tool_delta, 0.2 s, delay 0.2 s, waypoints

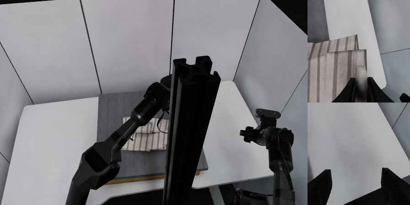R 378 784 525, 10 81 58, 98 3 -21, 57. L 137 692 601, 54 70 47, 82 -57 -8, 12. Camera 1049, 0 75 66, 100 0 0

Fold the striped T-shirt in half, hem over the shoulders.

R499500500500500499502 L503490491501500500488
